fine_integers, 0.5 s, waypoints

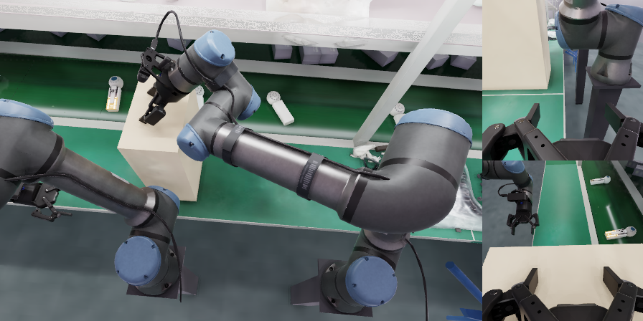R 379 329 381, 0 69 -72, 100 0 0, 88. L 176 579 124, 0 -94 -33, -100 0 -1, 88. Camera -91 40 1015, 46 2 -89, 8 -100 2
37852,32915,38069,-17687,-17733,-7101,8760,17639,57905,12371,14523,-14544,10386,8760

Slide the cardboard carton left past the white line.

37864,32669,39432,-17682,-17727,-7142,8760,16684,59184,13054,14613,-14589,10283,8760
